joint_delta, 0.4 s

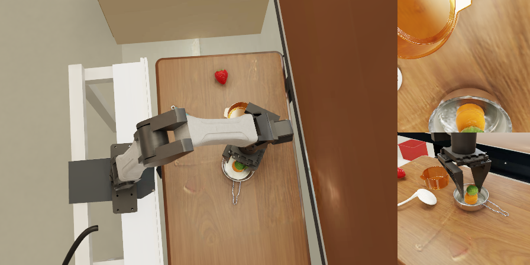R joints 7 113 79 -59 0 -53, 322 7 44, -5 0 -100, 87 -50 -5, 49. Camera 200 -189 1298, 2 23 -97, 100 -8 0

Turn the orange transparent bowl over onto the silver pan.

R685279358621660612499
